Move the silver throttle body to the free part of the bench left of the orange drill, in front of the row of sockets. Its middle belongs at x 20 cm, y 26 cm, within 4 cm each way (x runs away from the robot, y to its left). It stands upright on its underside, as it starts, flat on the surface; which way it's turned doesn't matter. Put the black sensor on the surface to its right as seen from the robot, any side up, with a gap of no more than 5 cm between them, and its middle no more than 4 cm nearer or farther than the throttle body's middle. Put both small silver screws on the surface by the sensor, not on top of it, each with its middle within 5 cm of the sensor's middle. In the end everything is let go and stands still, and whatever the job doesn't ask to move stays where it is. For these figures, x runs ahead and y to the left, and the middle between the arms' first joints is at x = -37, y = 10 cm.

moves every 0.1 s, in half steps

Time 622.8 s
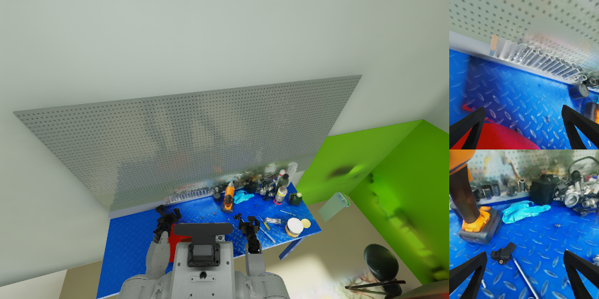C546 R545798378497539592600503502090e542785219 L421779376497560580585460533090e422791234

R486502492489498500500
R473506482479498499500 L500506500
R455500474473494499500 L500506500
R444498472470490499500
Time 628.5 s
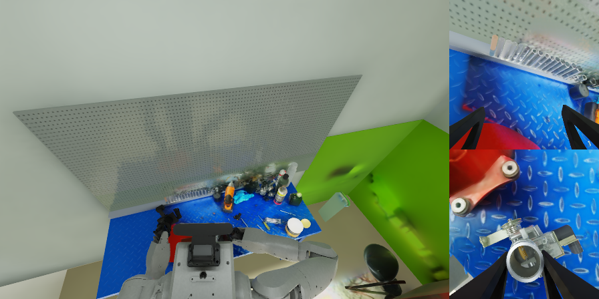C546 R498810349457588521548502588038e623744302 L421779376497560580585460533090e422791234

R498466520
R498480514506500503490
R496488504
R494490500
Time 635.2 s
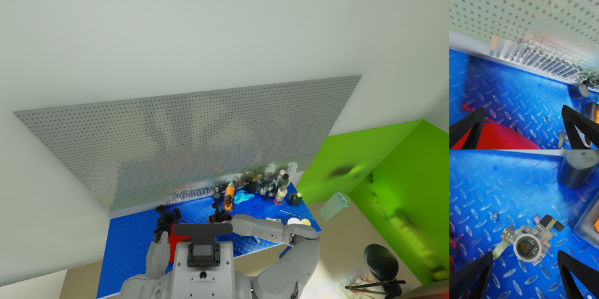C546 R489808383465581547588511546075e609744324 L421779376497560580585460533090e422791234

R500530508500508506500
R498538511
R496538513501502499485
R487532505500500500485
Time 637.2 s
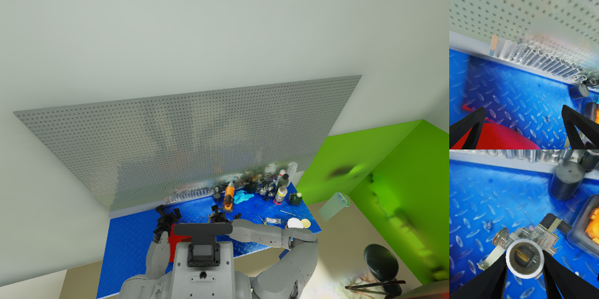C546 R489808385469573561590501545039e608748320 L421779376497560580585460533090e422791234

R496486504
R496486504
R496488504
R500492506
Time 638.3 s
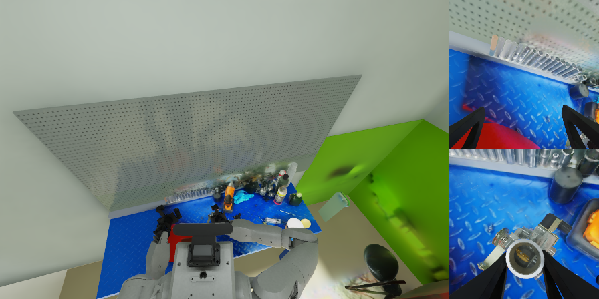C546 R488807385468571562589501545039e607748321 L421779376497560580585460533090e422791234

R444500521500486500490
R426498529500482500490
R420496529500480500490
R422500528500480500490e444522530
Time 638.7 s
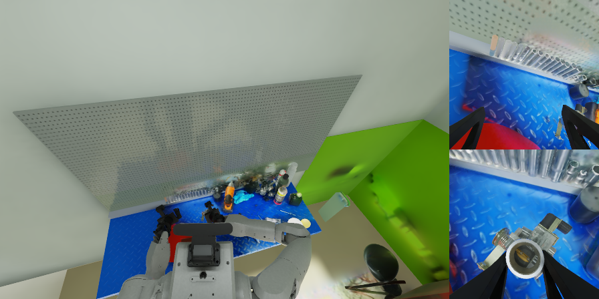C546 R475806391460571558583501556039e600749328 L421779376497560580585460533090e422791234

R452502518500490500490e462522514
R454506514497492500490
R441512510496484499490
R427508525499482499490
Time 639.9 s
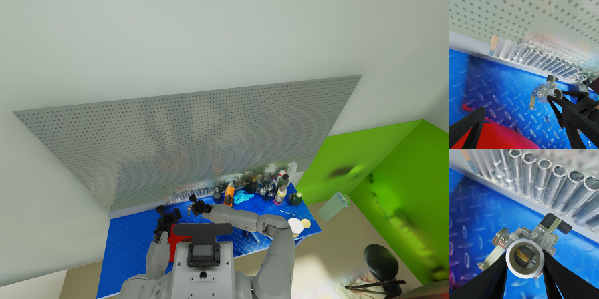C546 R449809403449571548570501572039e578753340 L421779376497560580585460533090e422791234

R486528506499498499490
R487522499
R491518497
R494518500e491514492
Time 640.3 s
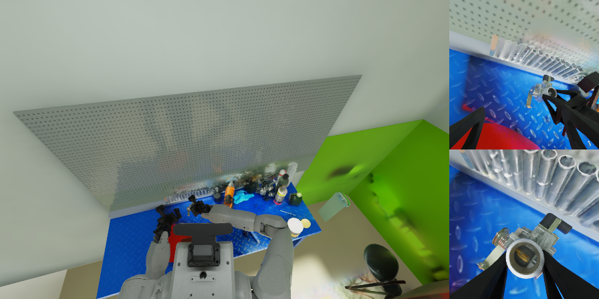C546 R447812404449571548569501573039e575754340 L421779376497560580585460533090e422791234

R496520499e493516490
R496520496
R495522490
R494518495
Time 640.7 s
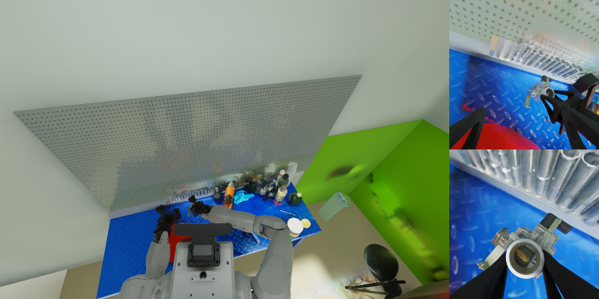C546 R447815404449572548569501573039e575755339 L421779376497560580585460533090e422791234

R496514496499500501531
R497510494497500500531
R497506494497500500527
R500512492497500497508
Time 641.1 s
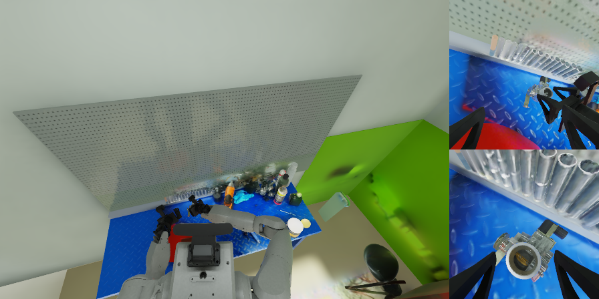C546 R447814405448570549569501572068e574756339 L421779376497560580585460533090e422791234

R501516487
R501518487
R503514491
R503510494
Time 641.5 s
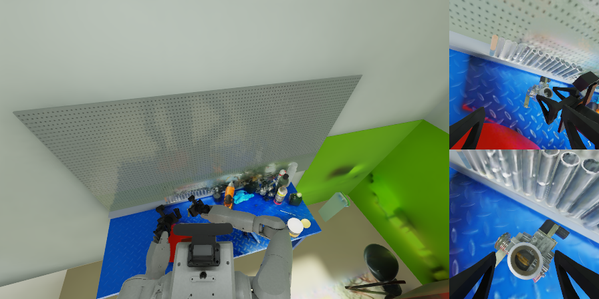C546 R446814405448571548569501572068e574756339 L421779376497560580585460533090e422791234

R501506496
hold
hold
R510474493
R521446487
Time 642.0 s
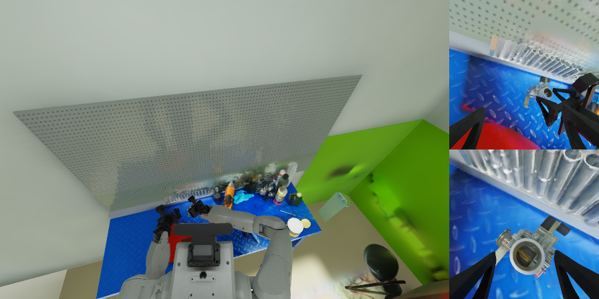C546 R447813402449572547569501573068e576755339 L421779376497560580585460533090e422791234

R542446479
R568464487503498500500
R569484491
R573506489501498496505e559494470
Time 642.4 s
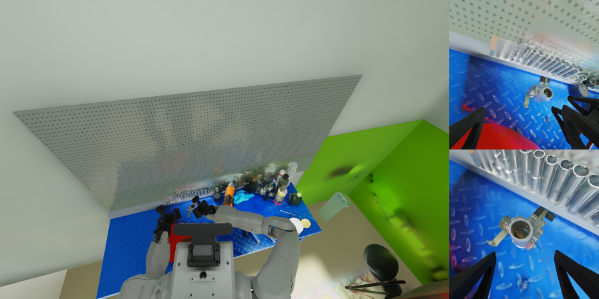C546 R457806399448571547568501574069e586752336 L421779376497560580585460533090e422791234

R572518482503498494505e557498463
R573524475501496496500
R552524480
R555518488
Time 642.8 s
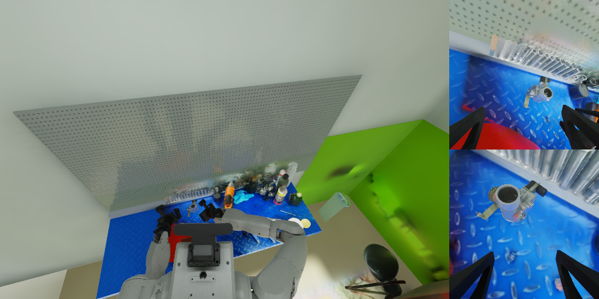C546 R468811395449573546566499575072e596750330 L421779376497560580585460533090e422791234

R559512487503498497500
R569518477
R556518490e539494468
R555516491503500497506e537496466
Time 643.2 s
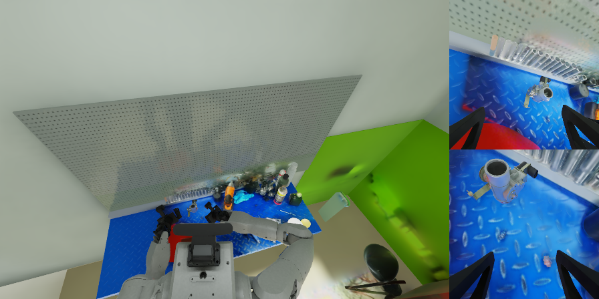C546 R478813392449573546565496576073e604748325 L421779376497560580585460533090e422791234

R559518481503496497506
R571524471501496496500
R558520486
R556514490500500497500
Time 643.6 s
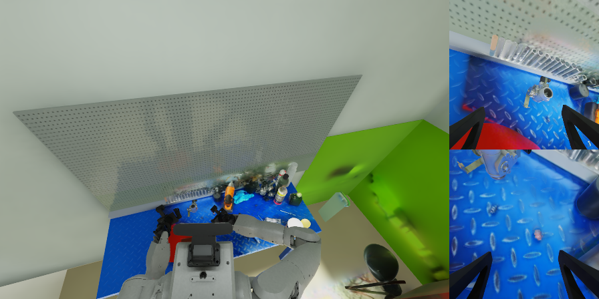C546 R489817388450574546563495578078e611745319 L421779376497560580585460533090e422791234

R559512487500496497500
R572514482
R558514491501500496500e532488467
R556510495498498496506e530488468
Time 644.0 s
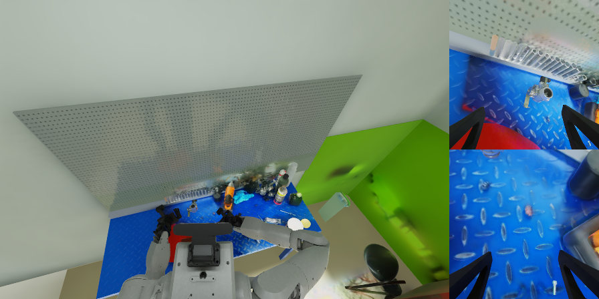C546 R499819385450575544561494579079e618741314 L421779376497560580585460533090e422791234

R562512490497496497506
R580516488497496494500
R564510500
R560502507498500496500
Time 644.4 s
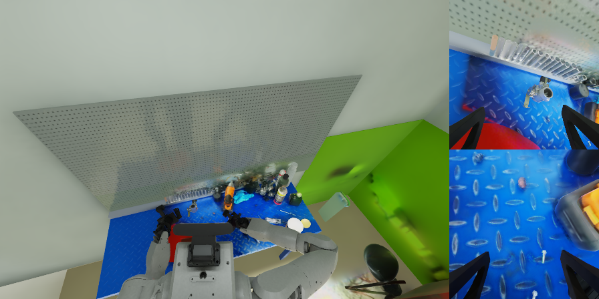C546 R510822382451577540559495581083e624737309 L421779376497560580585460533090e422791234

R561496511497498497500
R580494517496498496500
R563496518
R556492525497500494500
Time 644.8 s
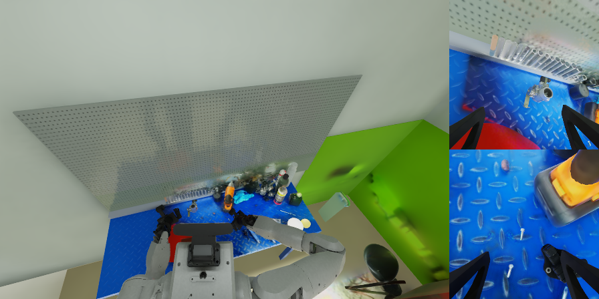C546 R522822384452579537557497582083e628732306 L421779376497560580585460533090e422791234

R546488524493498496500
R549484530493498496500e511486491
R551484534e510488490
R543490524498502496500
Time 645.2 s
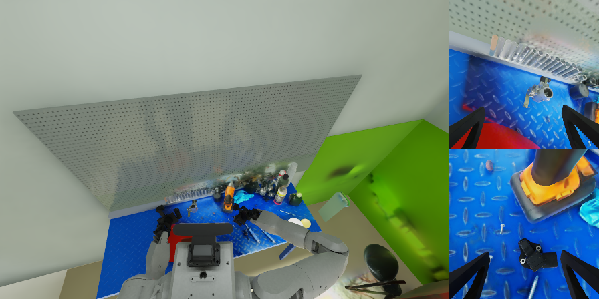C546 R528818390453581534556498583083e629730306 L421779376497560580585460533090e422791234

R524504501
R514506508
R513504515499500499500
R516506518497500497500
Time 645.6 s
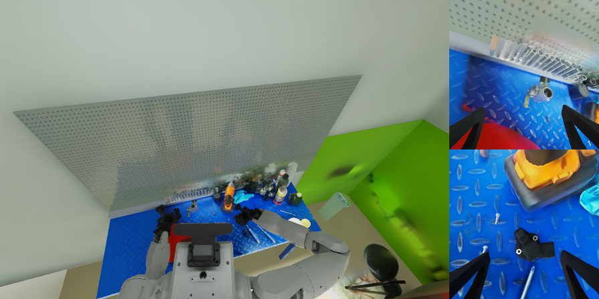C546 R532820390454583531556500583083e630729305 L421779376497560580585460533090e422791234

R510502518
R506502517499498499500
R508504515
R509504517
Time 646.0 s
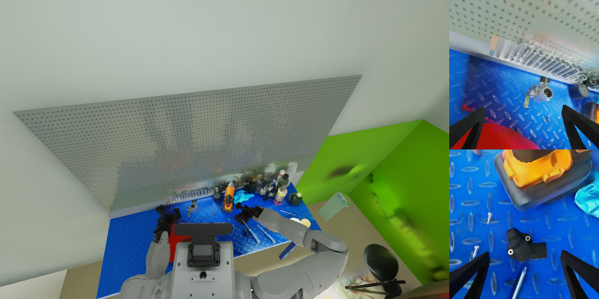C546 R533821392454584529556501583083e629729307 L421779376497560580585460533090e422791234

R506500511
R502498504
hold
hold
R490512505
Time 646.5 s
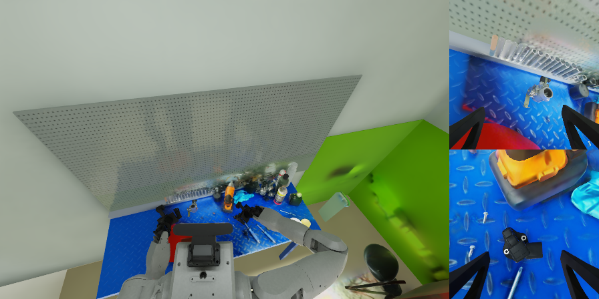C546 R534821393454584529556501583083e628730308 L421779376497560580585460533090e422791234

R479528508
R476536505
R482536502
R494530497
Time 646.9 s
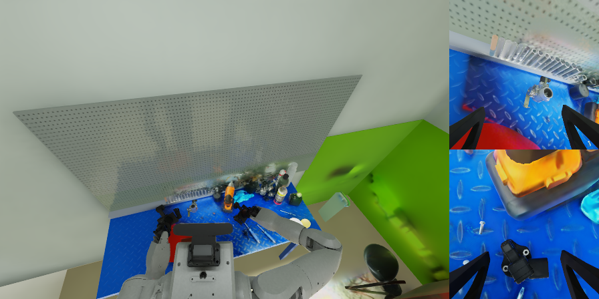C546 R530826395454584530555501583083e625733310 L421779376497560580585460533090e422791234

R501524499
R501510501499500499460
R500502503500500500460
R500500503500500500460
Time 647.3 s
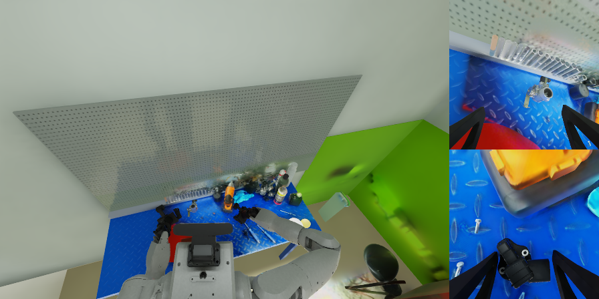C546 R530829394454584529555501583064e625734310 L421779376497560580585460533090e422791234

R501502501500500500460
R501500501500500500460
R503502500500500500460
R503486497
R503470494
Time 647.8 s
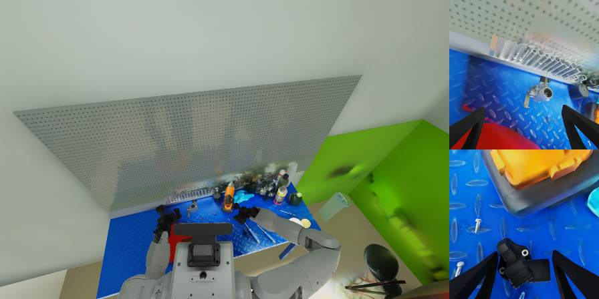C546 R530828394454584529555501584063e625734310 L421779376497560580585460533090e422791234

R501458487
R502450489
R504466496
R504486501
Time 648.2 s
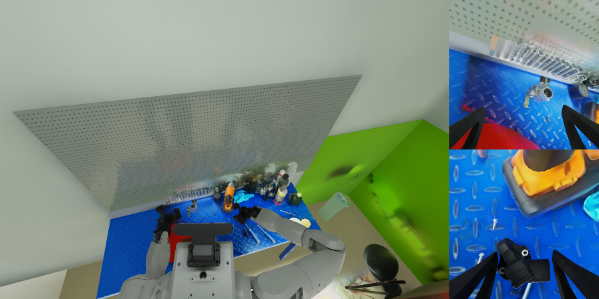C546 R529822391454584529554501584063e627731308 L421779376497560580585460533090e422791234

R503498500
hold
hold
R484502479503508500490
R463506457508514500490
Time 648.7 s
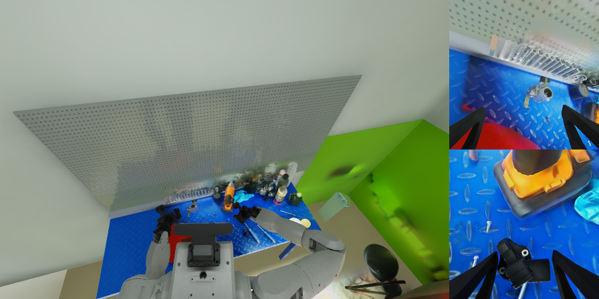C546 R529821393457583535559497581063e627732308 L421779376497560580585460533090e422791234

R437510438506514503490
R427516434502514504490
R425510451506516503490
R417500477504518504490
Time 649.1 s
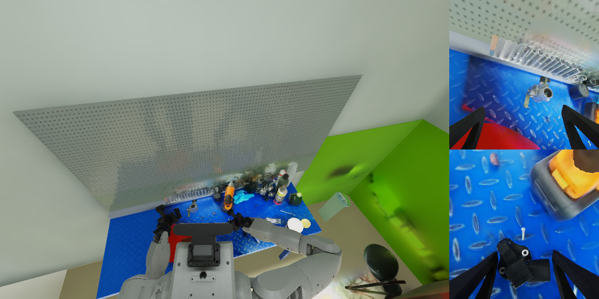C546 R518824382462582543569494572063e624739306 L421779376497560580585460533090e422791234

R412496494502518504490e449568510
R410494506502518504490e441572513
R413496514499518504490
R418504514493516504490
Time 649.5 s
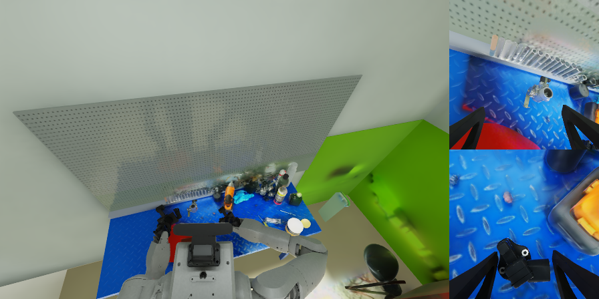C546 R503822386467581549579495562063e614750309 L421779376497560580585460533090e422791234

R424500528494516503490
R451494523499510501490
R450492527497508503490
R450496535496514502490
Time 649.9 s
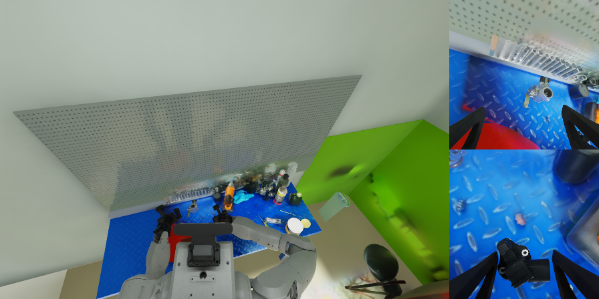C546 R494822391472582549584497554063e604758314 L421779376497560580585460533090e422791234

R438496549496516502490
R446490529499508504490
R448494526497508503490
R452496540496514502490
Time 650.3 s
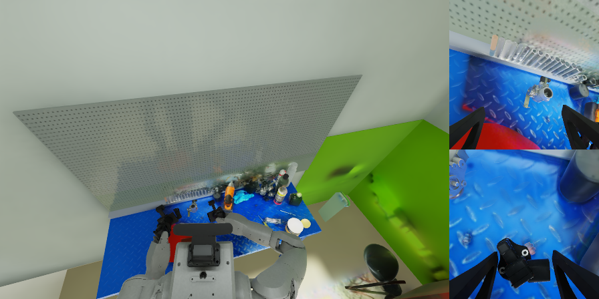C546 R485822398476583550589499546063e593763319 L421779376497560580585460533090e422791234

R445496550496516502490
R450492530499510504490
R457500520499506504490
R467514518497506503490
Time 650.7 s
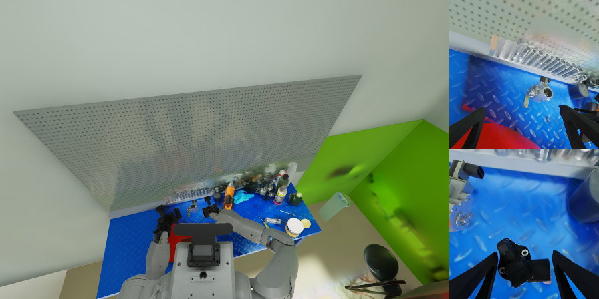C546 R476822404478584550592501540063e582767322 L421779376497560580585460533090e422791234

R475518521497508500490
R472510512
R478510506
R487512505
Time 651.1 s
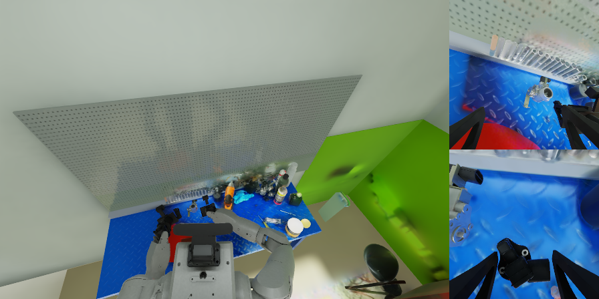C546 R472825406479585549593502537063e577768324 L421779376497560580585460533090e422791234

R497514503
R499514501
R494510500
R494510500
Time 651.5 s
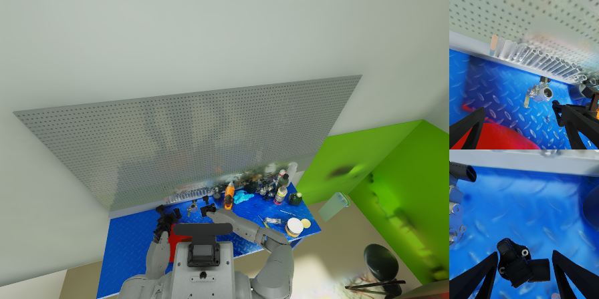C546 R473828407479584549593501537063e576769324 L421779376497560580585460533090e422791234

R494512500
R496508499501502501522
R497502500500502500522
R496500499500500500520e500494506
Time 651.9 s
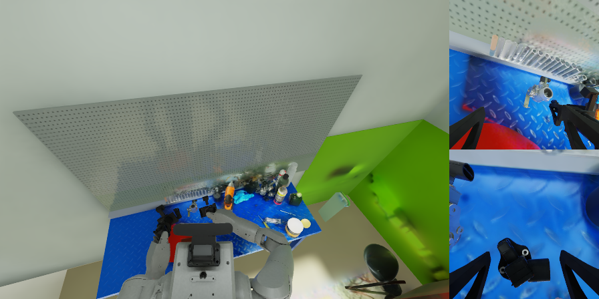C546 R472829407479584550593502536082e576769324 L421779376497560580585460533090e422791234

R496500499e502494507
hold
hold
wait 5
R508476486
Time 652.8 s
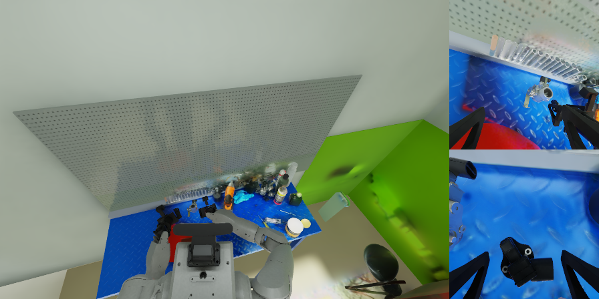C546 R472829406479584550593501536084e577768324 L421779376497560580585460533090e422791234

R516452474
R537456461506496503500
R554472460511494505500
R567490456511496502500
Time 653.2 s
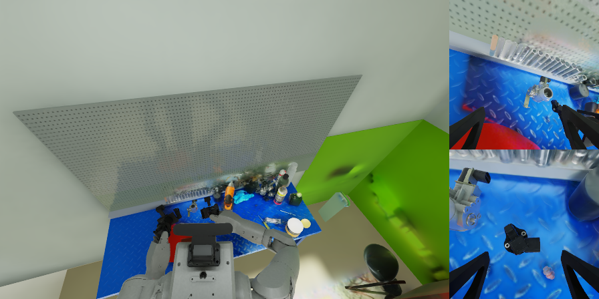C546 R478819401475581554592502539084e586766320 L421779376497560580585460533090e422791234

R572510450508492500475
R566512450509488503475e577486441
R566508453509488503487e575484438
R571512454506486503491
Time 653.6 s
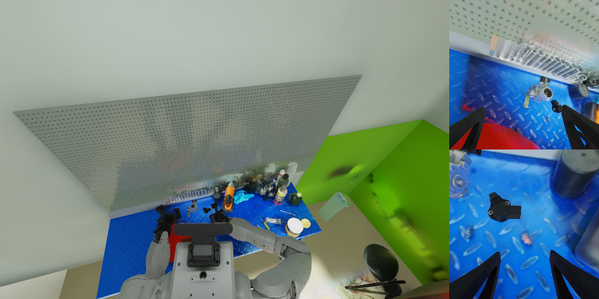C546 R489821391468576556588502547056e601762310 L421779376497560580585460533090e422791234

R571514451506482503490
R575510461507482501494
R580504474507478501494
R579500481506476500494
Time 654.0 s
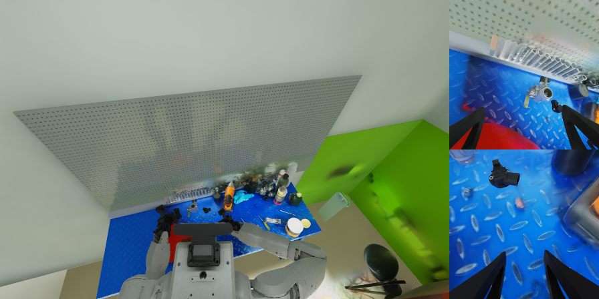C546 R501823383457573552579503561042e615753303 L421779376497560580585460533090e422791234

R570496489504482498500
R558490502504484498500e540460478
R544486506504482501500e531468482
R538488506504486501500
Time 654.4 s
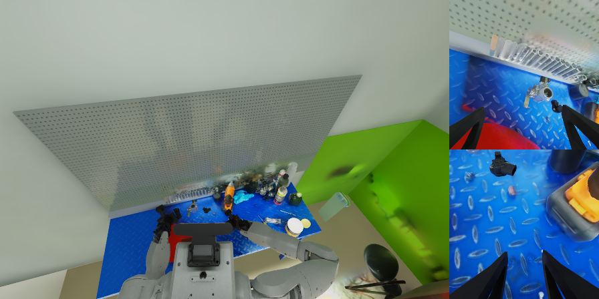C546 R511821382449571548570502571040e623745299 L421779376497560580585460533090e422791234

R536494506503490500500
R530498503501490499500
R520496505501494499500
R513498510501496499500
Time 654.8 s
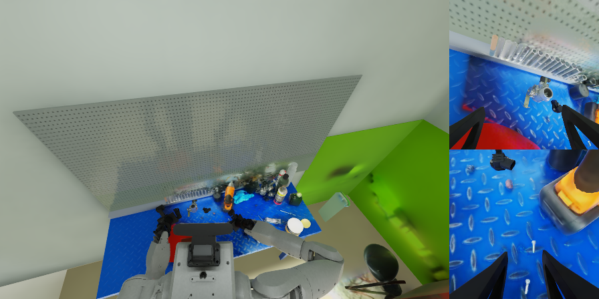C546 R515821383447572545566502575040e626742298 L421779376497560580585460533090e422791234

R509504511501494499500
R509508511503494500500
R509508514501494501500
R506508511
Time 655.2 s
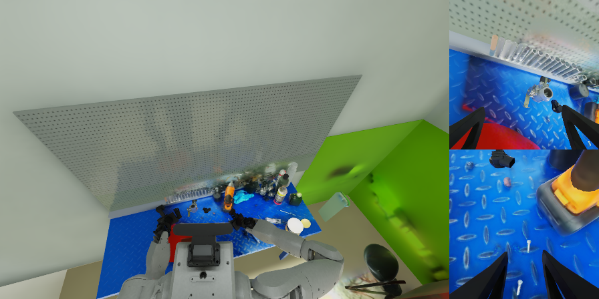C546 R517822384444571543563502578040e626741299 L421779376497560580585460533090e422791234

R506504508
hold
hold
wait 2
R485514510501498499495
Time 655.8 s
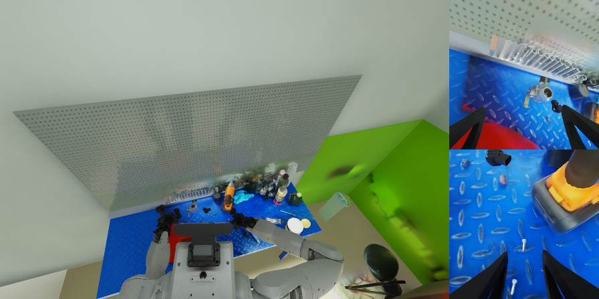C546 R518823385445571543563502578039e626741299 L421779376497560580585460533090e422791234

R471528519501498499495
R472530515
R482522505
R496518502
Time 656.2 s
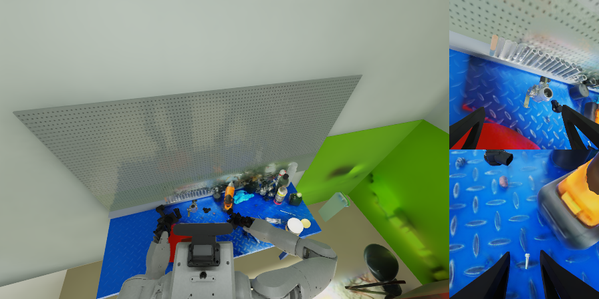C546 R513827388444571543562501578035e622745302 L421779376497560580585460533090e422791234

R501518501
R503512500500500500494
R497504497499500501494
R497504497499500501488
